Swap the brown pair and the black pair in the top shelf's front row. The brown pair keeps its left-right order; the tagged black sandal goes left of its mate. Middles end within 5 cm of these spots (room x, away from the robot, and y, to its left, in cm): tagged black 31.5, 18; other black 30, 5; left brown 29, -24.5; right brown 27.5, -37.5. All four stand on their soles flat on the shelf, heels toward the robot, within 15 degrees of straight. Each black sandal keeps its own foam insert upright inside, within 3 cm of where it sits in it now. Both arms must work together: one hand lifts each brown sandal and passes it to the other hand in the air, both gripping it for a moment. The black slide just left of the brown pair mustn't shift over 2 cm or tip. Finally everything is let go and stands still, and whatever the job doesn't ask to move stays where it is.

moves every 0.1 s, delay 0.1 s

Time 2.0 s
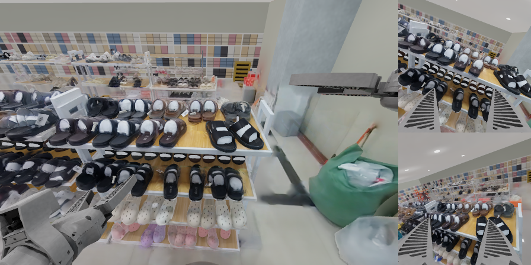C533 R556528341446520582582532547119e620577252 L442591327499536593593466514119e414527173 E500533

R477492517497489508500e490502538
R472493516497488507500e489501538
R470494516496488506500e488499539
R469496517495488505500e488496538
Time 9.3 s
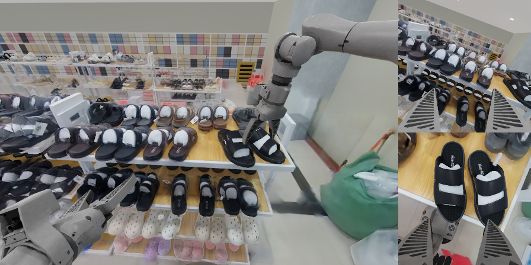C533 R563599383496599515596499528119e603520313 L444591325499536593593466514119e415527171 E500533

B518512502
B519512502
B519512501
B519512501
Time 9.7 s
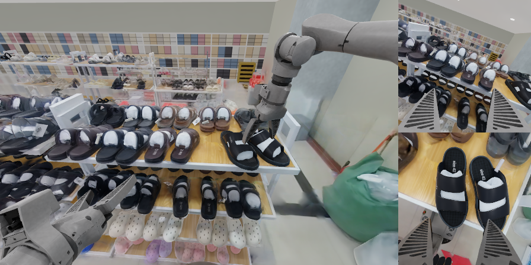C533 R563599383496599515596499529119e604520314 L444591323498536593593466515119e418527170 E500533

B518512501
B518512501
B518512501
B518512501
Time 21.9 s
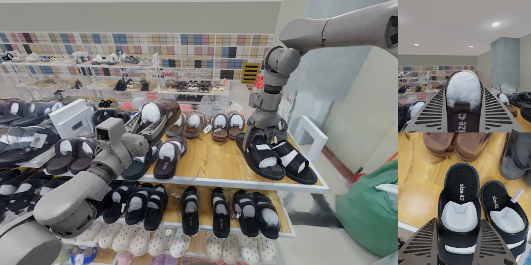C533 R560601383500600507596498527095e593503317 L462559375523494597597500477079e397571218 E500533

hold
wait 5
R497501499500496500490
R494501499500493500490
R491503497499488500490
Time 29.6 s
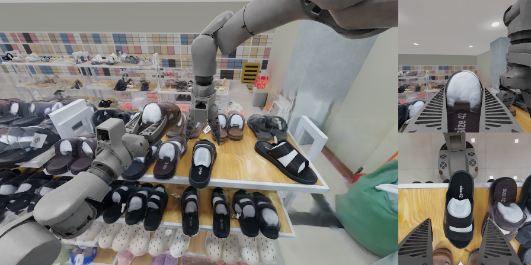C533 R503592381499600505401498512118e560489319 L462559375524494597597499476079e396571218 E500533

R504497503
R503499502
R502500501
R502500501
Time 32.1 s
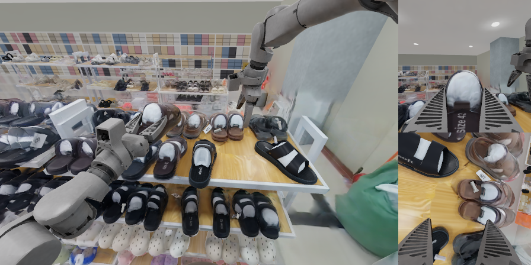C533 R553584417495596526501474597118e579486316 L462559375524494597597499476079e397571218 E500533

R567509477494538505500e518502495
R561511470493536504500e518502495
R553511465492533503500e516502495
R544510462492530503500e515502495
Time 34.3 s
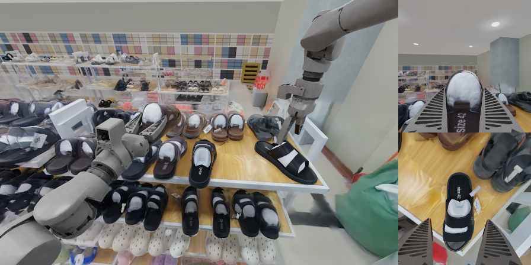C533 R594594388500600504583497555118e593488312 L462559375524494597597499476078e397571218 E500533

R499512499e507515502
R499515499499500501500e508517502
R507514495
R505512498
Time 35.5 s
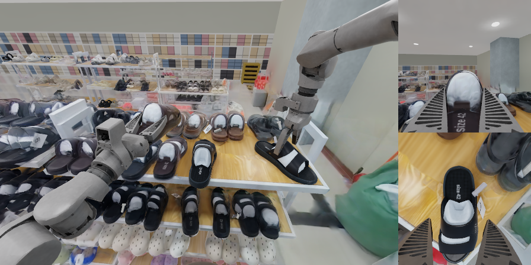C533 R593606388499600503584499555118e596497314 L462559375524494597597499476078e397571218 E500533

R504513497
R504513499
R502512500
R500507500500499500460
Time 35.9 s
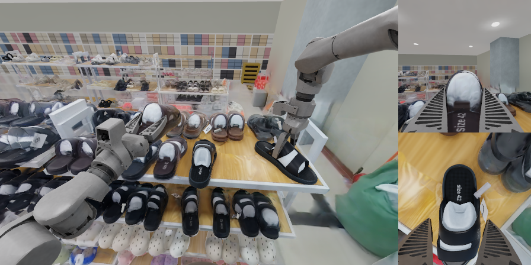C533 R594611387500600503584499555118e597500315 L462559375524494597597499476078e397571218 E500533

R499503501500499501460
R498502501500499501460
R498502501500499501460
R499502501500499500460
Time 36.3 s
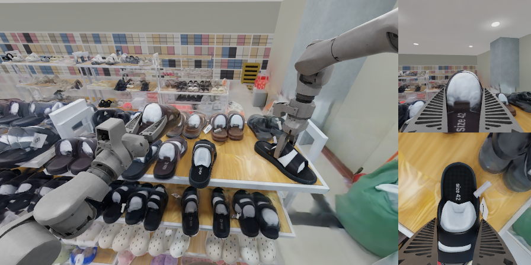C533 R594612387499600502584499555093e597501315 L462559375524494597597499476078e397571218 E500533

R499502501501499500460
hold
R500492501
R500482501
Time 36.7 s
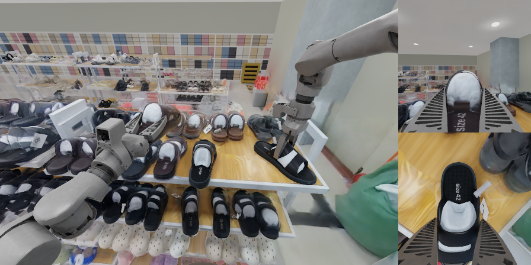C534 R593623387499600503583499556092e597512314 L461570374523494597597499477078e398582216 E500533

R501474501
R504471501
R504481501
R504492501
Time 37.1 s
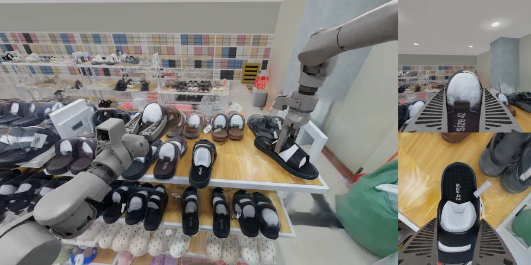C534 R592615387498600503582500557092e597508313 L461570374523494597597499477078e398582216 E500533

R504497500
R504498500
R504498500
R504498500
R503498500
R502499500
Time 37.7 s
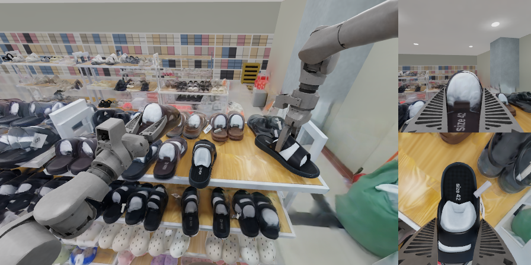C534 R592614387498600503582499557092e597507313 L461570374523494597597499477078e398582216 E500533

hold
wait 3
R495499498500495500490
R489499495500489499490
R488499497500491500490
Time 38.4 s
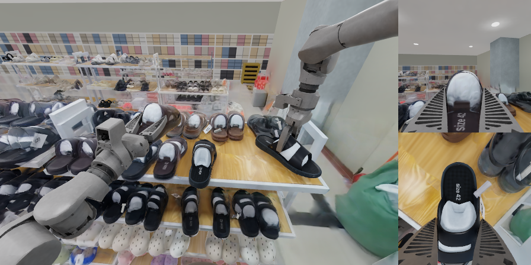C534 R592614386500600503580498560092e597506313 L461570374523494597597499477078e398582216 E500533

R489499498500491501490
R487499497500488500490
R483499495500486500490
R485499495500486501490
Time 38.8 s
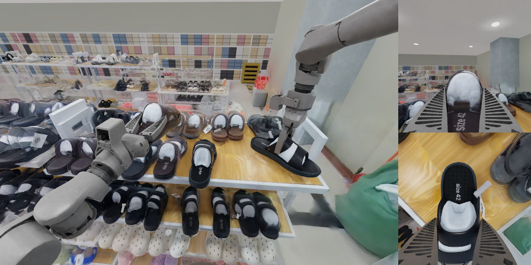C534 R588614384500600502570498571092e597503311 L461570374523494597597499477078e398582216 E500533

R485499495500487501490
R484500495501487501490
R483500495501485501490
R488500497500489501490
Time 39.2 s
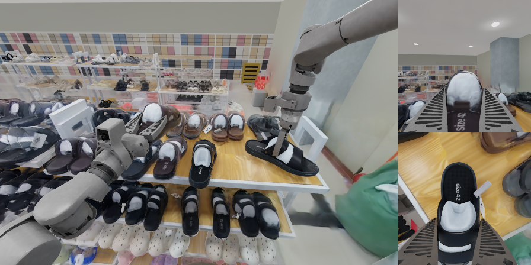C534 R583613382500600503555498583092e598499310 L461570374523494597597499477078e398582216 E500533

R488500497500490501490
R487500496500488501490
R483500495500485501490
R483500495500484501490
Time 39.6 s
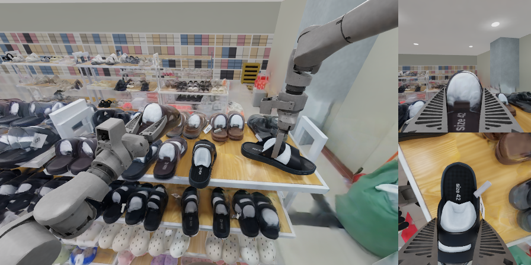C534 R579613381500600503541498591092e598497308 L461570374523494597597499477078e398582216 E500533

R487500496500489501490e504500498
R488500496500490501490e504501498
R486500495500488501490
R483500495499485501490
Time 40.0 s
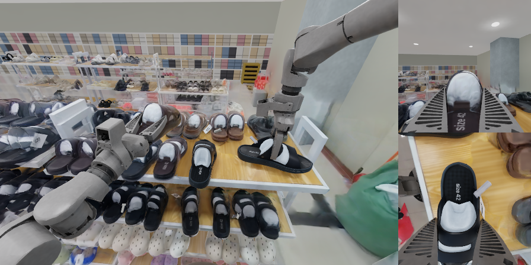C534 R575613379500600503525498597092e599496307 L461570374523494597597499477078e398582216 E500533

R483499496500484501490
R483500496500484501490
R483500496500484502490
R485500496499484501490
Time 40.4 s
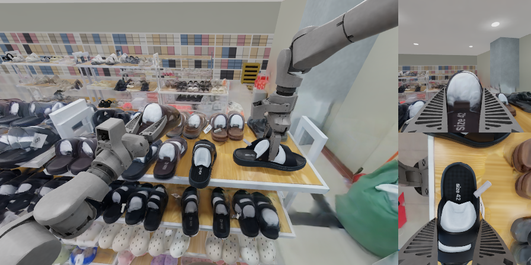C534 R570613378499600503504498600092e599495307 L461570374523494597597499477078e398582216 E500533

R486500495499485501490
R485501496500484501490
R483501496500482501490
R485500496499484501490
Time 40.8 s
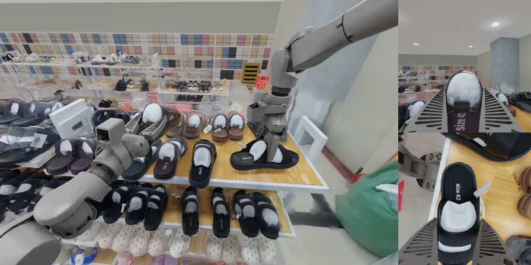C534 R565613377498600502481498598092e599494307 L461570374523494597597499477078e398582216 E500533

R487500497499486501490
R485500498500484501490
R482501497499481501490
R483501496499482501490
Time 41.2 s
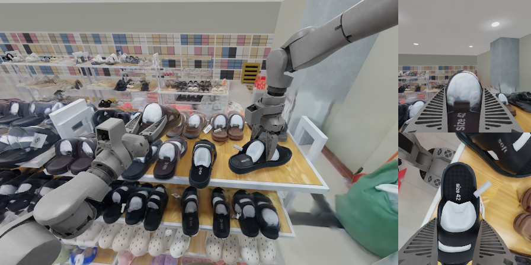C534 R561613377498600502460498592092e598494307 L461570374523494597597499477078e398582216 E500533

R486501498499485501490
R486501498499485501490
R485502498499483501490
R485502498499482501490
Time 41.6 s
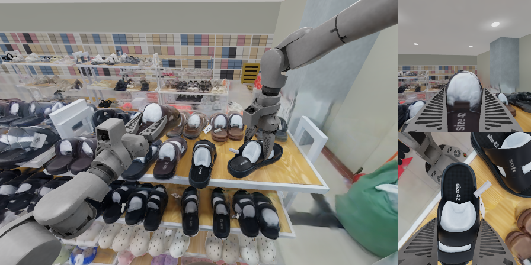C534 R557613377498600501443498582092e597495308 L461570374523494597597499477078e398582216 E500533

R485501498499482501490
R486501498499484501490
R488502498499486501490
R487503499499483501490
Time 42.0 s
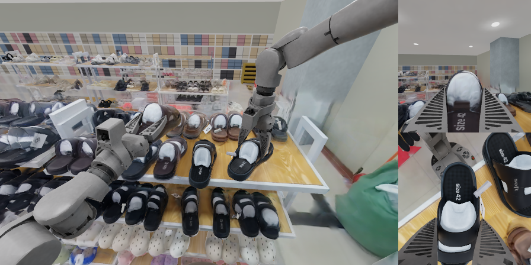C534 R552613378498600500424498565092e595497310 L461570374523494597597499477078e398582216 E500533

R485503499499481501490e490505507
R486505499499482501490e489505507
R489505499499484500490
R489506499499484500490
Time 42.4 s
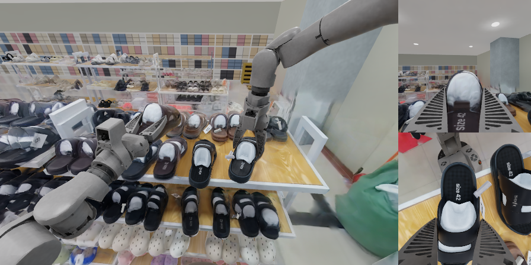C534 R548614379498600500411498545092e592499313 L461570374523494597597499477078e398582216 E500533

R486507499499484501490
R486509499499482501490
R485510499499480501490
R485511498498480501490
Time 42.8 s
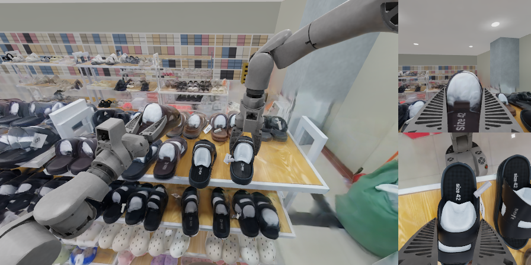C534 R544616381499600500402499522092e588503316 L461570374523494597597499477078e398582216 E500533

R486511498498481501490
R489512497498486500490
R492512496498491500490
R494512496499494501490
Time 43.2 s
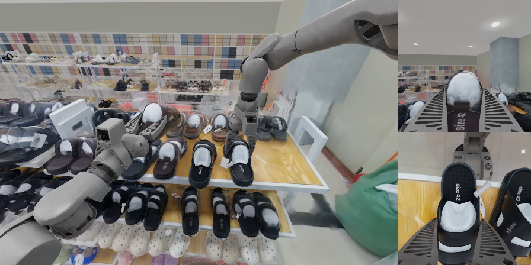C534 R541619382499600499400499501092e584509319 L461570374523494597597499477078e398582216 E500533

R495512496499497501490
R496507495499499501528
R497503497499499501528
R497501498499500501525
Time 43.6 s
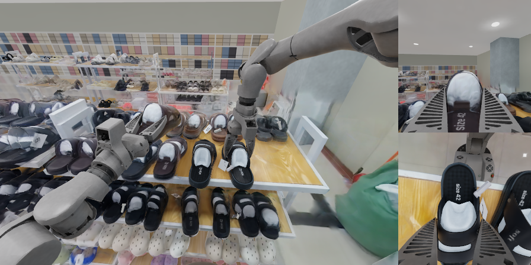C534 R540623381499600499400499496104e583511320 L461570374523494597597499477078e398582216 E500533

R498501497499500500505
R497502495
R496501495
R497501496
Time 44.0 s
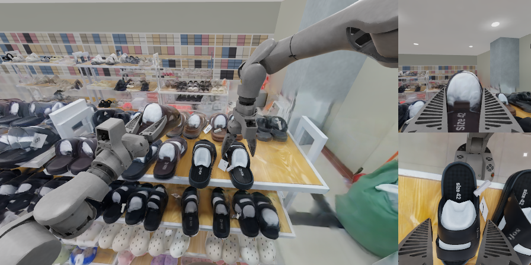C534 R540623381499600499400499496118e583511320 L461570374523494597597499477078e398582216 E500533

R498490497
R499480498
R504464501502502500500
R508454501503504500500
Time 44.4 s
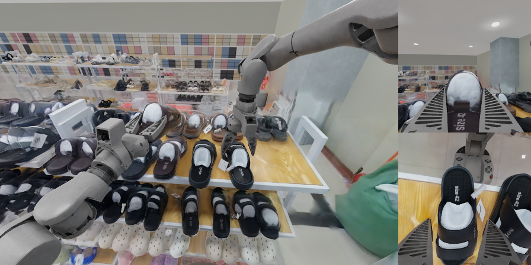C534 R539618380499600497400499496118e584509319 L461571374523494597597499477078e398582216 E500533

R519452502507510500500
R526455502509515500500
R527455501510516499500
R527455501510516498500
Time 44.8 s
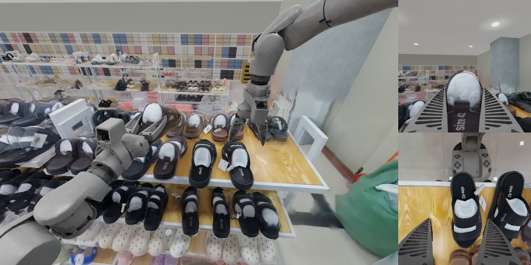C533 R547590379499600505401499512118e592483310 L462559375524494597597499476078e397571218 E500533

R526455501510516498500
R526455501510516498500
R525455501510516497500
R525456501510516497500
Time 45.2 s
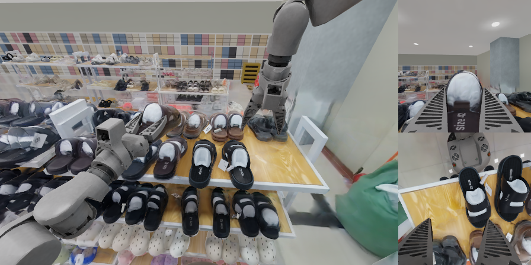C533 R558574378505598517406499533118e599469297 L462559375524494597597499476078e397571218 E500533

R522463501508513497500
R518469501507511497500
R510482501504506498500
R504492502502502499500
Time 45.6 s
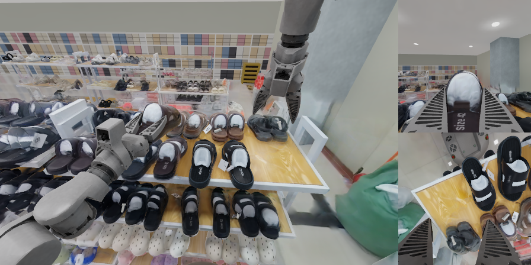C533 R565561378512596525412499548118e600462288 L462559375524494597597499476078e397571218 E500533

R502498501
R502498501
R502498501
R502498501
R502499501
hold
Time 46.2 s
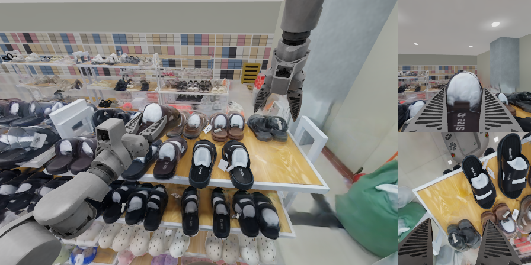C533 R566560378513596526413499549118e600461287 L462559375524494597597499476077e397571218 E500533

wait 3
L511502499502501500490
L523505499503502500490
L528505500503502499490
L530504500504502499490
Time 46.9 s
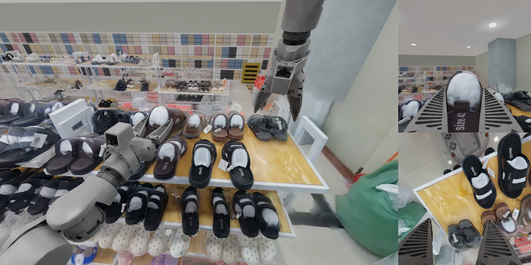C533 R566560378513596526413499549118e600461287 L469562374526492596596499474077e398573220 E500533

L531504500504501499490
L530503500504501499490
L531502501504501499490
L532503501504501500490
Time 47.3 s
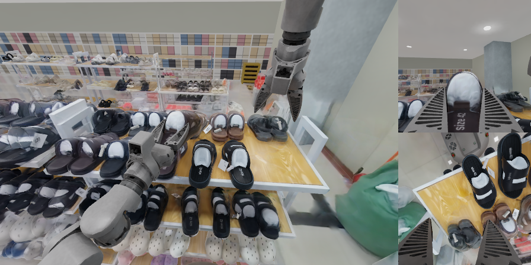C533 R566560378513596526413499549118e600461287 L483566373529488595596499471077e403580225 E500533

L518500502503501500490
L518499502503501499490
L529503499503502499490
L533504500503502499490
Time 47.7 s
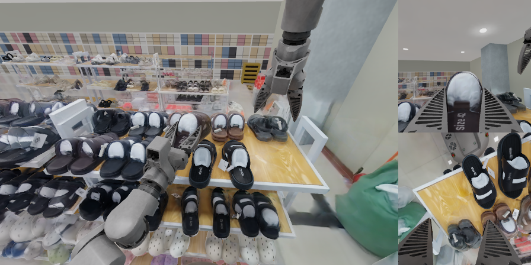C533 R566560378513596526413499549118e600461287 L494568373531485594595500468077e408585230 E500533

L518499502
L518499502503500499490
L529502500503501499490
L534503501502502499490
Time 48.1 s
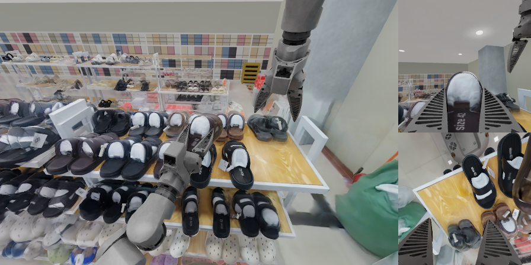C533 R566560378513596526413499549118e600461287 L505570373533482593594500466077e414589234 E500533

L519499502
L519499502502500499490
L529501500503501499490
L535502501503502499490
